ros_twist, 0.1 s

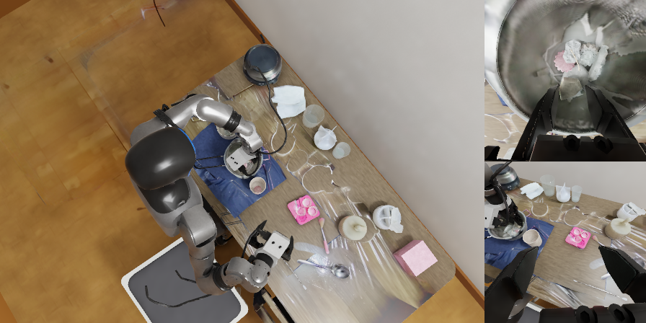R 163 -273 205, 75 32 -58, 37 -93 -3, 82. L 256 -19 34, -6 0 -100, 0 100 0, 36. Camera 81 -214 1182, 12 17 -98, 80 -60 0

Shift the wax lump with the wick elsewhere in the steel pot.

right_twist: {linear: {x: 0.000, y: 0.000, z: 0.000}, angular: {x: 0.00, y: 0.00, z: 0.00}}
right_gripper: {position: 0.082}
left_twist: {linear: {x: -0.013, y: 0.006, z: 0.095}, angular: {x: -0.06, y: -0.06, z: 0.16}}
left_gripper: {position: 0.036}
